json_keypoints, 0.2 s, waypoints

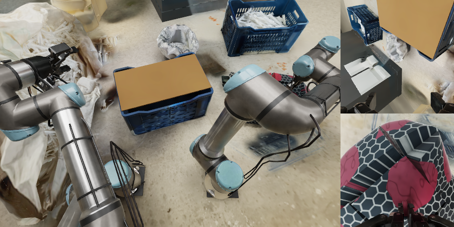R 455 -619 205, 1 -1 -100, -56 83 -1, 9. L 339 367 541, 81 -34 -48, -20 61 -77, 88. Camera -159 -7 1038, 48 2 -88, 2 -100 -2
{"right": {"points": [453.6, -618.1, 325.2, 463.4, -631.0, 205.4, 447.0, -606.5, 205.0]}, "left": {"points": [241.3, 407.1, 598.2, 328.1, 399.6, 499.7, 349.4, 334.0, 582.3]}}

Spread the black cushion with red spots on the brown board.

{"right": {"points": [435.3, -606.9, 412.0, 451.5, -614.2, 292.9, 439.3, -598.2, 291.9]}, "left": {"points": [241.5, 407.1, 598.4, 328.3, 399.6, 500.0, 349.5, 334.1, 582.1]}}
